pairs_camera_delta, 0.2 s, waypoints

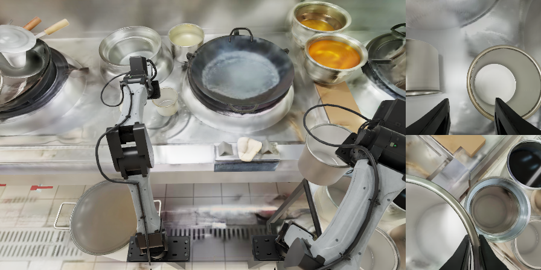R 402 63 594, 42 18 89, 68 59 -44, 9. L -221 -177 959, -5 -8 100, 99 -14 4, 43. Camera 859, -3 -56 -83

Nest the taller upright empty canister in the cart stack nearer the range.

R: position x=+34 y=+19 z=-2 rotation rx=-1.7 ry=+2.2 rz=+5.7 grip=-9 | L: position x=-5 y=+0 z=+4 rotation rx=+0.1 ry=-0.1 rz=+0.4 grip=+1
